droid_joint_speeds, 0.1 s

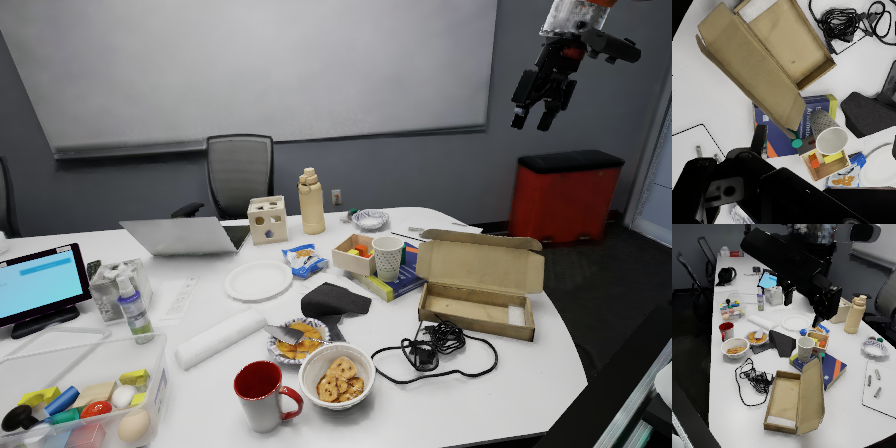R joints -3 -34 -20 -144 2 118 -17, 386 -128 466, 17 18 -97, 7 98 19, 88. Camera 12 591 615, 77 -49 -42, -56 -82 -8

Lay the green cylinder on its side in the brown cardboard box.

[0.09, 1.26, -0.16, 0.86, 0.70, -0.31, 0.48, 0.46]
